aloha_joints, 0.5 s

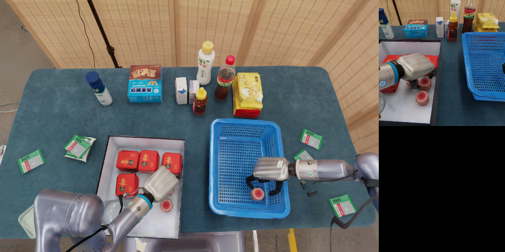R joints 18 -84 72 -52 -48 -75 -80, 280 -294 70, -67 23 -71, 48 86 -17, 51, tips -20 86 120, -36 130 136, -34 80 85, -48 80 71, -62 79 58. L joints -99 -107 32 -101 26 84 26, 334 28 24, 3 -4 -100, 61 -79 5, 39, tips -7 89 121, 8 124 142, 19 78 94, 34 77 79, 51 79 68. Camera 199 -22 831, 41 -7 -91, -12 -99 2
[-1.722, -1.864, 0.554, -1.763, 0.461, 1.465, 0.445, 0.38, -0.007, 0.089, 0.121, 0.008, 0.124, 0.142, 0.019, 0.078, 0.094, 0.034, 0.077, 0.079, 0.051, 0.079, 0.068, 0.321, -1.463, 1.251, -0.909, -0.830, -1.306, -1.393, 0.49, -0.020, 0.086, 0.120, -0.036, 0.130, 0.136, -0.034, 0.080, 0.085, -0.048, 0.080, 0.071, -0.062, 0.079, 0.058]

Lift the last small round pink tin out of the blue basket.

[-1.776, -1.776, 0.549, -1.888, 0.464, 1.488, 0.448, 0.53, -0.006, 0.087, 0.123, 0.008, 0.128, 0.142, 0.019, 0.078, 0.094, 0.034, 0.077, 0.079, 0.051, 0.079, 0.068, 0.361, -1.555, 1.231, -0.750, -0.843, -1.319, -1.511, 0.58, -0.020, 0.086, 0.120, -0.036, 0.130, 0.136, -0.034, 0.080, 0.085, -0.048, 0.080, 0.071, -0.062, 0.079, 0.058]
